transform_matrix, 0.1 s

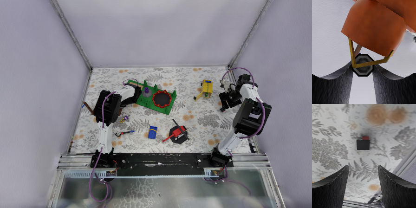R 323 -434 84, 24 9 -97, 34 -94 -1, 56. L 334 343 117, 11 87 -48, -88 -15 -45, 32. Camera -170 14 965, 51 2 -86, 0 -100 -2
right matrix: 0.911 0.336 0.238 0.323 0.324 -0.942 0.092 -0.434 0.255 -0.007 -0.967 0.084; gripper: 0.056
left matrix: 0.464 -0.880 0.105 0.334 -0.474 -0.146 0.868 0.343 -0.748 -0.453 -0.485 0.117; gripper: 0.032

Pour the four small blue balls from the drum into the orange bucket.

right matrix: 0.911 0.336 0.238 0.323 0.323 -0.942 0.093 -0.434 0.256 -0.008 -0.967 0.084; gripper: 0.055
left matrix: 0.505 -0.857 0.104 0.329 -0.467 -0.170 0.868 0.359 -0.726 -0.487 -0.486 0.146; gripper: 0.000
